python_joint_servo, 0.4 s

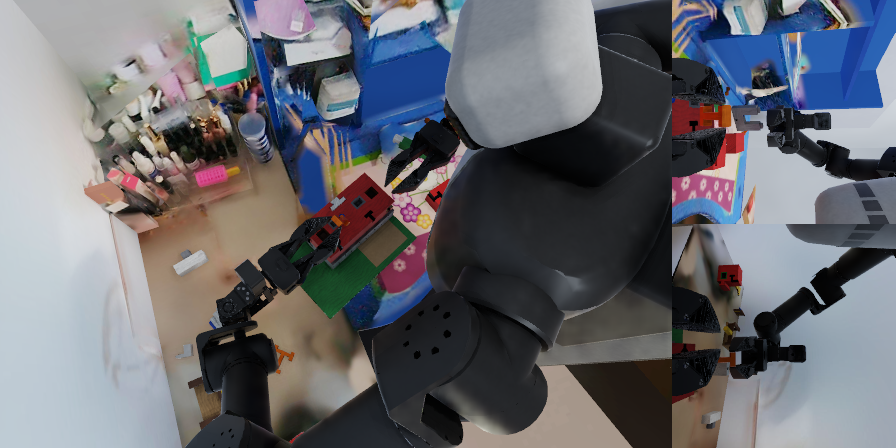R joints 34 -50 18 -110 -27 -36 43, 200 -70 217, 25 97 0, 97 -25 0, 15. L joints -41 52 -91 -79 57 -46 -64, 265 56 189, -28 -96 0, -96 28 -1, 23. Camera 111 304 1000, 17 -30 -94, -86 -51 0
right.servo_j([0.600, -0.871, 0.323, -1.921, -0.466, -0.629, 0.758])
right.gripper.move(0.015)
left.servo_j([-0.720, 0.914, -1.593, -1.382, 0.988, -0.801, -1.111])
left.gripper.move(0.023)

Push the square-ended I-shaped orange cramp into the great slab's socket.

left.servo_j([-0.877, 1.010, -1.560, -1.373, 0.772, -0.562, -1.080])
left.gripper.move(0.000)
